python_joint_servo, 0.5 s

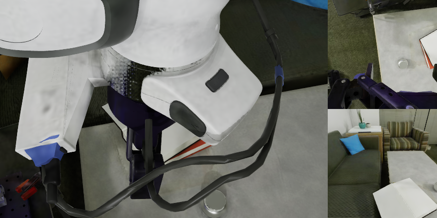R joints -7 -27 -9 -133 -2 99 2, 361 -110 698, -13 7 -99, 31 95 3, 89. Camera 315 -312 1093, 21 52 -83, 92 -38 0
arm.servo_j([-0.128, -0.474, -0.161, -2.316, -0.034, 1.735, 0.027])
arm.gripper.move(0.089)

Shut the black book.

arm.servo_j([-0.092, -0.496, -0.096, -2.441, -0.048, 1.867, 0.038])
